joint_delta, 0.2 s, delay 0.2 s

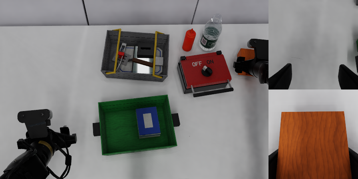R joints -8 130 -82 -5 12 2, 537 -388 31, 62 -8 -78, -13 -99 0, 70. L joints -29 63 -27 40 31 -65, 254 247 149, 61 5 -79, 10 -100 1, 59. Camera 17 24 924, 43 0 -90, 0 -100 0

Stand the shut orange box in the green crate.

R558322576460599570459 L500500500500500500501
